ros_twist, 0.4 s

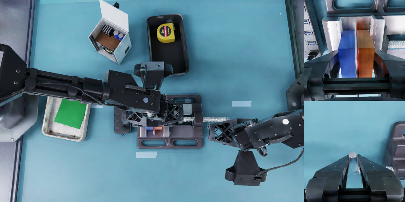R -81 -195 60, 12 -1 -99, 3 100 -1, 10. L -42 20 68, 0 0 -100, -2 -100 0, 44. Camera -152 4 806, 22 3 -98, 0 -100 -3

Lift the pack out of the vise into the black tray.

right_twist: {linear: {x: -0.009, y: -0.001, z: -0.045}, angular: {x: -0.01, y: -1.05, z: 0.01}}
right_gripper: {position: 0.000}
left_twist: {linear: {x: 0.000, y: 0.000, z: 0.000}, angular: {x: 0.00, y: 0.00, z: 0.00}}
left_gripper: {position: 0.002}
